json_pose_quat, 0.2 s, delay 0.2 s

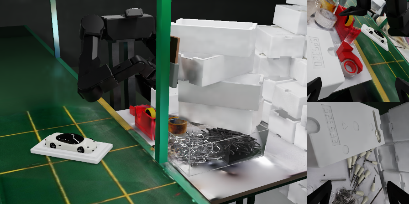R 259 110 198, -31 77 -56, 24 63 74, 73. L 38 145 181, 76 -60 -24, -39 -72 57, 100. Camera 1963 -721 793, -86 38 -35, 41 91 0
{"right": {"position": [0.259, 0.110, 0.198], "rotation": [0.196, -0.039, -0.882, -0.428], "gripper": 0.073}, "left": {"position": [0.038, 0.145, 0.181], "rotation": [0.370, 0.788, -0.019, 0.491], "gripper": 0.100}}

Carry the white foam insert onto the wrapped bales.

{"right": {"position": [0.260, 0.143, 0.165], "rotation": [0.220, 0.059, -0.921, -0.315], "gripper": 0.075}, "left": {"position": [0.022, 0.136, 0.174], "rotation": [0.374, 0.793, -0.006, 0.480], "gripper": 0.099}}
